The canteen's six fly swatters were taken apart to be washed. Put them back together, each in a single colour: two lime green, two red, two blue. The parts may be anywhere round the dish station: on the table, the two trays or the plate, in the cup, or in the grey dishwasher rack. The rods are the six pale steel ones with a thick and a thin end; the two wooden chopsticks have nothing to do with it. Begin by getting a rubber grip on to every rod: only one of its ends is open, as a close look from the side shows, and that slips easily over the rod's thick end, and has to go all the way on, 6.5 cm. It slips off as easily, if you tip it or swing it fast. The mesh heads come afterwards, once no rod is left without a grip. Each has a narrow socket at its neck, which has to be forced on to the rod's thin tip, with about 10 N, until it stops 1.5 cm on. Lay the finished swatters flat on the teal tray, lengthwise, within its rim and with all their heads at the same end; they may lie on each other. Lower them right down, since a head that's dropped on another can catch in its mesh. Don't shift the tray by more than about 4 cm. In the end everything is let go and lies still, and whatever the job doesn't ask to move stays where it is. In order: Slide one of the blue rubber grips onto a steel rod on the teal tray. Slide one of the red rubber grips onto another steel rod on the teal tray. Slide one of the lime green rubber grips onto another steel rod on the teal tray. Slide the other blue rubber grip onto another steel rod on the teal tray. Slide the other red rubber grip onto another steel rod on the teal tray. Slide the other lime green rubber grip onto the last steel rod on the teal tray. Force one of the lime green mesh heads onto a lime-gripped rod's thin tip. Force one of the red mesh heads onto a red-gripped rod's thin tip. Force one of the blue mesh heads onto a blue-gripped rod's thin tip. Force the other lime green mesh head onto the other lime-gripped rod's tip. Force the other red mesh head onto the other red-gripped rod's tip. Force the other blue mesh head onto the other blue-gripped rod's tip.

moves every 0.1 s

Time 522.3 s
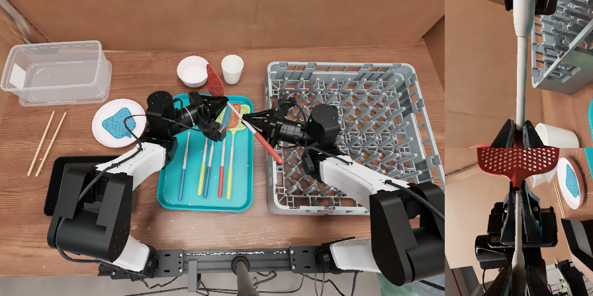C571 R515646322406508533496595468008 L506651339585514550502596471008

R500503500503500498493 L500504500501499502493
R500503499504500498493 L500503500502500503493
R500503499504500498493 L501503499502500503493
R500503499503500498493 L501503499
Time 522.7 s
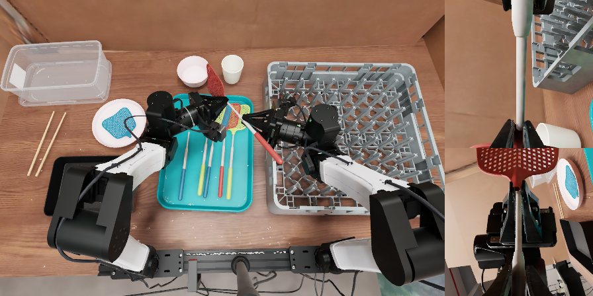C571 R515646322406508533497595470008 L506651339585514550500596472008

R501503500 L501503499
R501502501502501499493 L501503499
R501502501 L501503498499501501493
R501502500 L502502497
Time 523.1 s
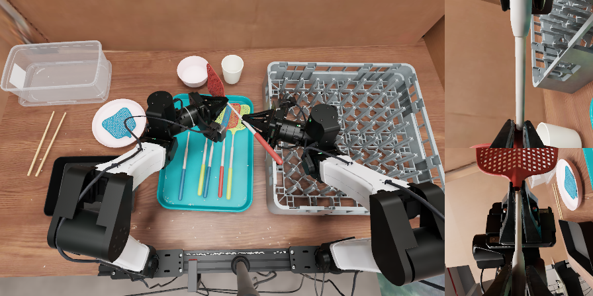C571 R515647322406508533498595470008 L506651339585514550500596473008

L503501497499502500493
R501501500501501500493 L503501496
L503500496
L503500496
L503501496
L503501496
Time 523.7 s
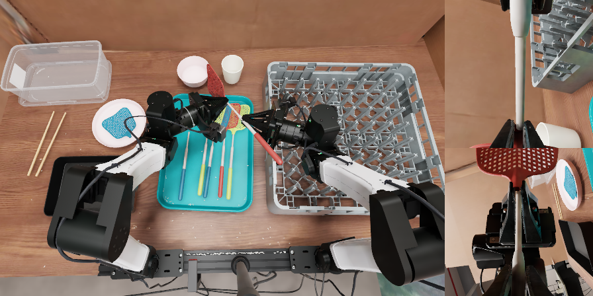C571 R515647322406508533498595470008 L506651338585515550500596473008

L503500496
L503500496
L503500496
L503500496
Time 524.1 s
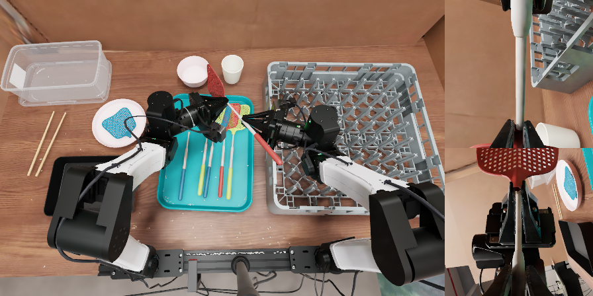C571 R515647322406508533498596470008 L506652338585515550499596473008

L502500497
L502500497
L502500497
L502500497
L502500497
L501500499500500500509
L499501502500498500500
R500501500501500499493 L498501504500497501500
R500501501 L496502506500495501500
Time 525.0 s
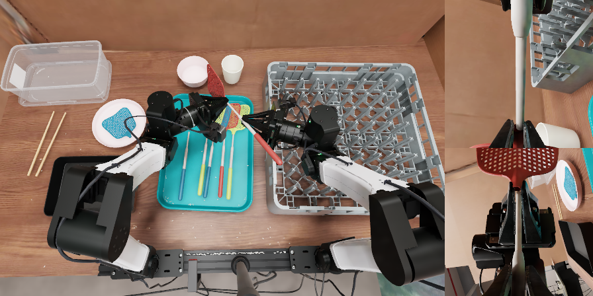C571 R515647322406508533498596471008 L506652338585515550499596473009

L495502509501494502500
L495502507501495502500
L495501506501495501500
L496501506500496501500
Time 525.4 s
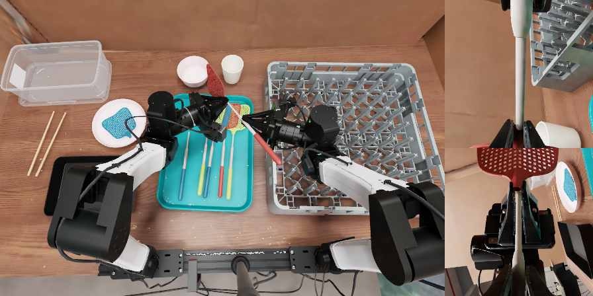C571 R515647322406508534498596472008 L506652339585515551499596473009

L495502506500496501500
L495501506500496501500
L495501506501496501500
L496501506501496501500
L496501506501496501500
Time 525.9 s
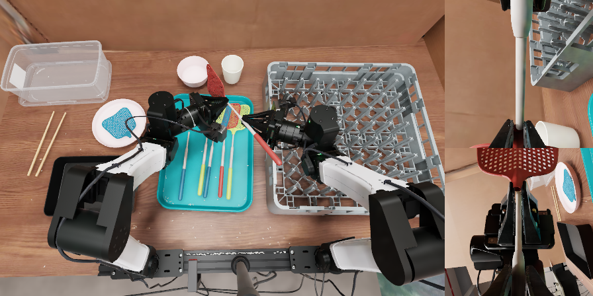C571 R515647322406509534499596472008 L506652339584516551499596473009

L496501505500496500500
R499498499 L496500505500497500500
R499498499 L495500505500497500500
R499498499 L496500504
R499498499 L496500504
R499498499 L496501504
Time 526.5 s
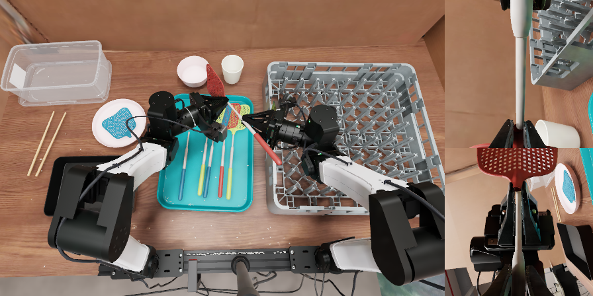C571 R515648322407509535499596472008 L506652339584516552499596473009

R499498499 L496500503
R499498498 L497501503
R499499498 L497501503
R500499498 L497501503
R500499498 L497501502
R499499498 L497501502
R499499498 L497502502
R499499498 L497502502
R499499498 L497502502
R499499498 L497502502
R500499498 L498502502
R500499498 L498502502
R499499498 L498502502
R499499498 L498502502
R499499498 L498501501
L499501501
R500500499502499500493 L499502502500499501500
L498501503500498501500
R500500499504499499493 L498501503501498502500
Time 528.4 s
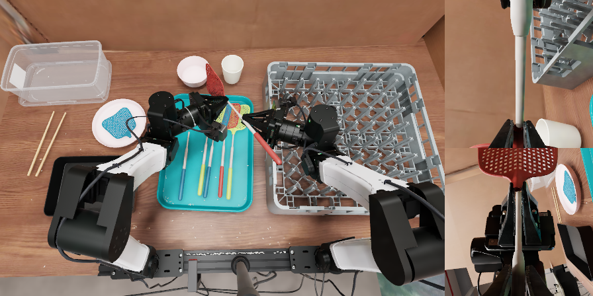C571 R515647322407509535498596472008 L506652339583515553499596473009

R500500499505499498493 L498501503502498502500
R500500499504499499493 L499501502502499502500
R500500499504499499493 L500501501
L500501499502501501500
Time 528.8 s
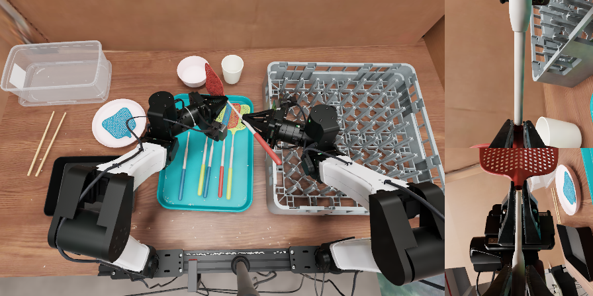C571 R515647322407509535499596473009 L505652340583516554499596474009

L500501499
L501500498
L502500497501502501500
L502499498
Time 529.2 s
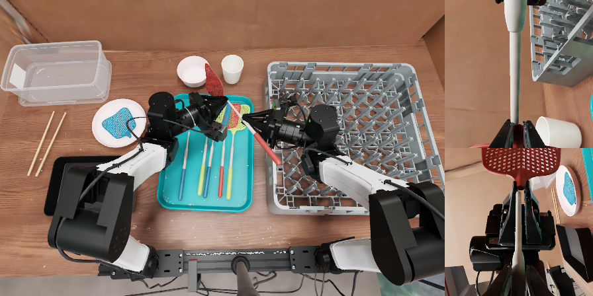C571 R515647322407509535500597475009 L505652340583516554499597474009

L502499498
L501499498
L501499498
L501499498
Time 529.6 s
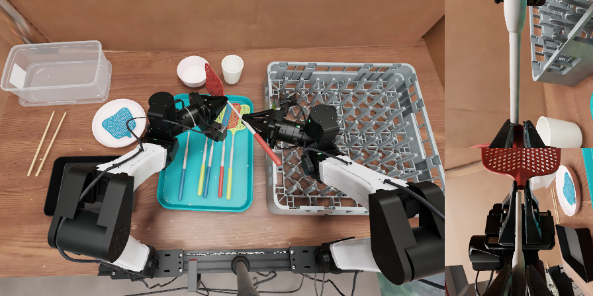C571 R515647322407508534500597476009 L505652340583516554498597475009

L501499498
L501499498
L501499498
L501499499
